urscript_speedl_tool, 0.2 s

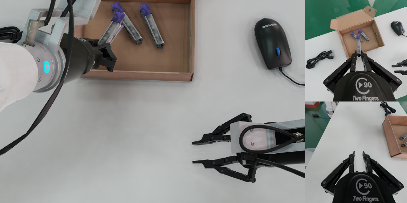R 78 800 105, -77 64 -1, -1 0 100, 31. L -98 699 277, 19 88 44, 93 -2 -36, 16. Camera 847, -1 97 25, 100 1 0

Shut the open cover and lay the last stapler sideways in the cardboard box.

speedl(in_tool([0.000, 0.000, 0.000, 0.00, 0.00, 0.00]), a=5) # right
rq_move(172) # right
speedl(in_tool([0.104, -0.112, 0.107, 0.64, 0.23, -0.98]), a=5) # left
rq_move(255) # left
